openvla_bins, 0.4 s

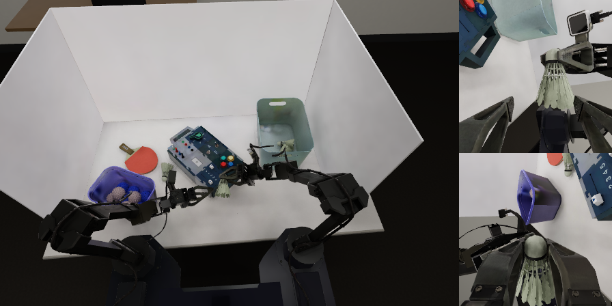R -23 93 930, -94 16 30, 34 42 84, 24. L -81 146 905, 87 -20 45, 36 -34 -87, 69. Camera 1054, 0 -55 -83

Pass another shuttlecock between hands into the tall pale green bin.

173 89 138 140 149 89 30 73 104 148 119 100 156 255
